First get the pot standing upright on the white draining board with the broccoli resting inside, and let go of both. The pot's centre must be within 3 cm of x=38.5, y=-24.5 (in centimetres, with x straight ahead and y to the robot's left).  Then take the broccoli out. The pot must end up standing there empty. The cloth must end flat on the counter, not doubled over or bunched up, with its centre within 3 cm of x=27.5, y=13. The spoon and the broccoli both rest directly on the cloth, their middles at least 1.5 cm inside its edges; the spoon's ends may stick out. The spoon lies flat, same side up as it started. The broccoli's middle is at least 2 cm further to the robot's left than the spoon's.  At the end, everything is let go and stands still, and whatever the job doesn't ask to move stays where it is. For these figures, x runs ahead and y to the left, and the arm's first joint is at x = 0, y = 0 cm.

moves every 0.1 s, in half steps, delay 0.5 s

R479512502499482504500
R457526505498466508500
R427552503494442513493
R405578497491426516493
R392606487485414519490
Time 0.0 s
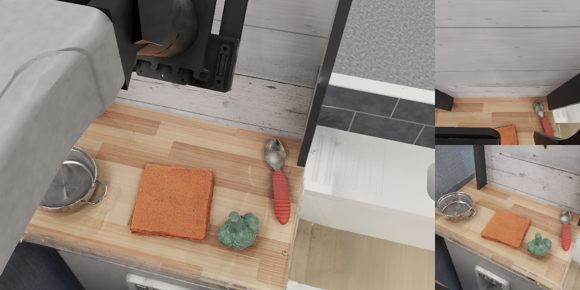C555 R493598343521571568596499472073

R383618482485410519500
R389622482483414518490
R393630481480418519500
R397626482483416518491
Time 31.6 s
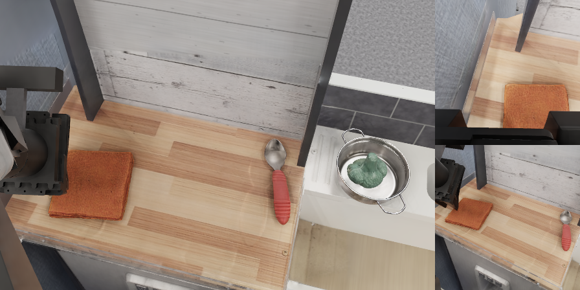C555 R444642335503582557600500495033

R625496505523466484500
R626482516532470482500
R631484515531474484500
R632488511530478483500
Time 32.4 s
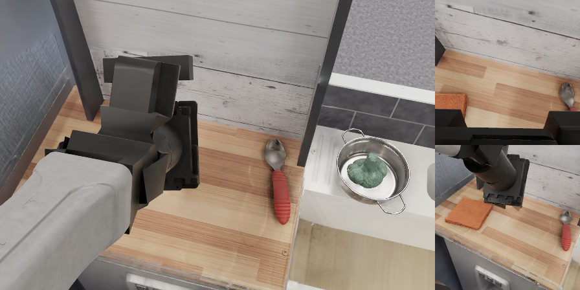C555 R493635335513571569599488493033

R554506486499520504500
R528498495502512501500
R512492503
R509492505
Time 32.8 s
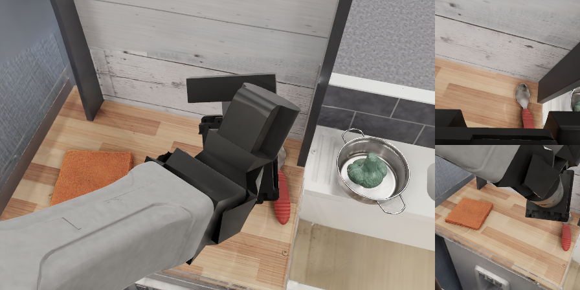C555 R513638333515567573599485492033

R509492505
R509492505
R507492504
R508492502
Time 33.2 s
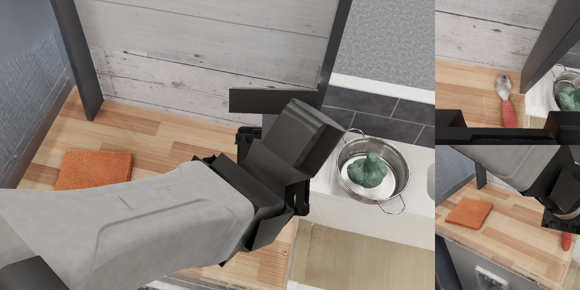C555 R520640330519569570598488485033

R506494502
R504496501
R502496499
hold
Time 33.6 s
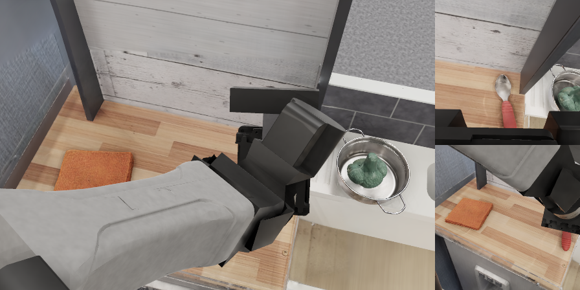C555 R520640330519569570598488485033

hold
hold
hold
hold
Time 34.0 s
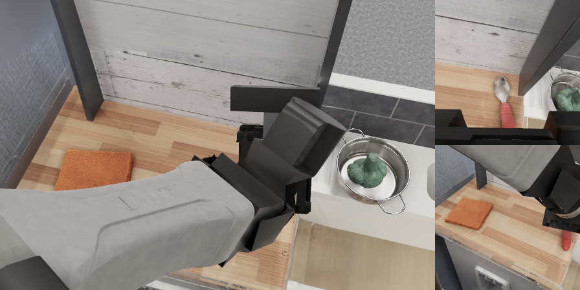C555 R521640331520568571598487484033

R515502523505502495500
R529506545511504491500
R527520553508502492500
R518536548
R506532539
R502526532
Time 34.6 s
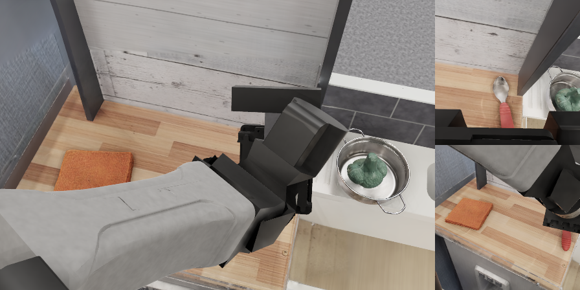C555 R521639331521567571598487484033

R493528517497498503500
R481538501491496510500
R478536496489496509500
R480530497492496508500
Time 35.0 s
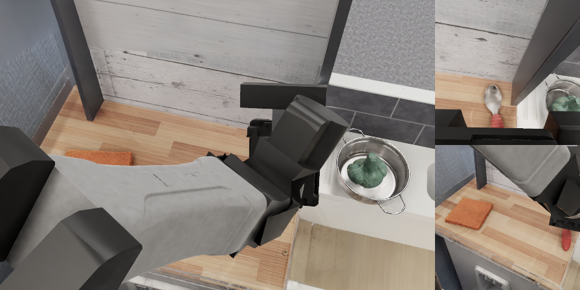C555 R525643336524565572597485482033

R482524499492496508500
R482524497492496508500
R482524497492496508500
R482526497492496508500
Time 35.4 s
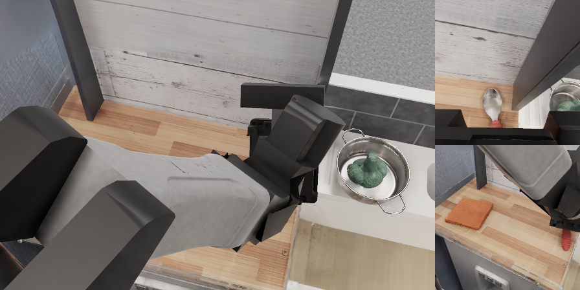C555 R525645338524565572597484481033

R485522496494496507500
R489518495495498505500
R489516493495498505500
R491516493495498505500
R491514493495500505500
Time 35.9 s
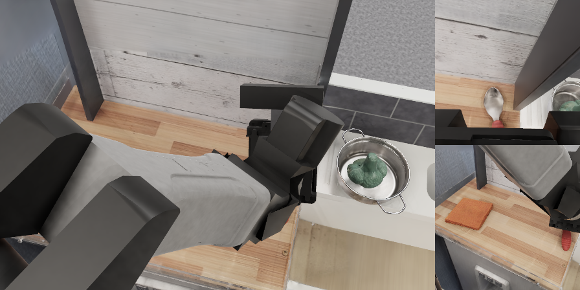C555 R525646338523565572597485482033

R496512493
R496512493
R494512492
R494512492
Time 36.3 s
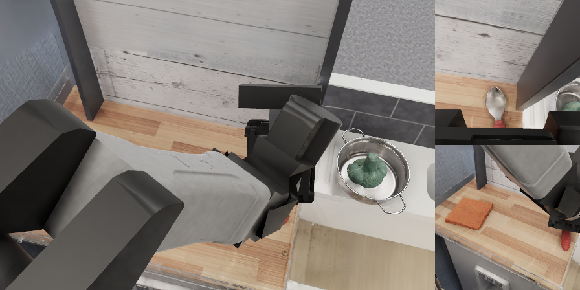C555 R524647338522566572598486483033

R494512492
R494512492
R494512492
R494512492
R494510492
R494510492
R493494496499500502507
R492476498501500498507
R486478498500500500505
R489474503
R500474508508502494500
R509476511510502492500
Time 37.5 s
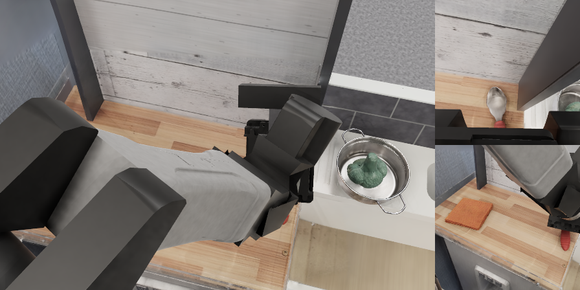C555 R524647338522566572598486483034

R513480512510502492500
R513484514512500493500
R512488509510502494500
R511494505508502494500
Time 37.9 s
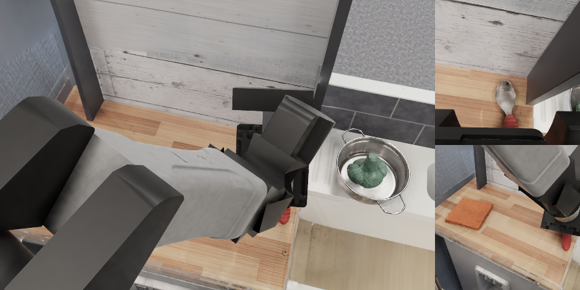C555 R521649337518570569598489485040

R511494505508502494500
R511492505508502494500
R511492505508502494500
R511492505508502494500
R511492505508502494500
R511492507508502494500
R509492507507502496500
R507494504505500495500
R505494504
R504494501
R504494501
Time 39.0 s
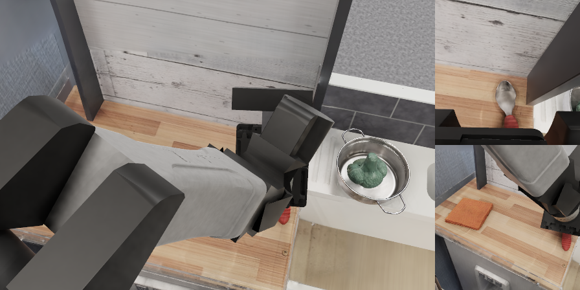C555 R521649337519570569598488485040

R502496501
R502496499
R502496499
R502496499
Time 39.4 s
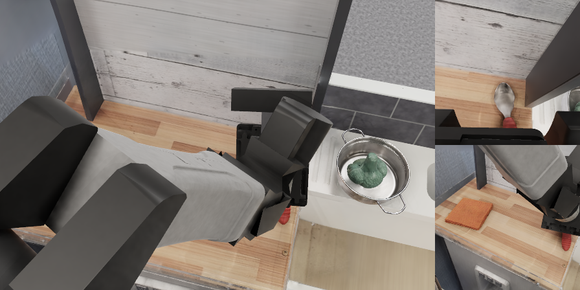C555 R521649338520568570598487485040

hold
hold
hold
hold
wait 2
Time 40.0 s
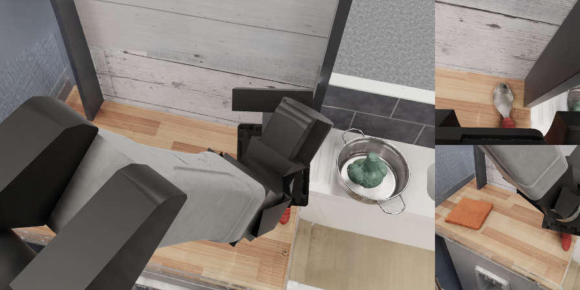C555 R522649338520568570598487484040

R499496502500500500460
R499496502500500500460
R498498501500500500474
R496500501499500502484
R496500501499500502484
R496500501499500502484
R495470495
R492442490502500501490
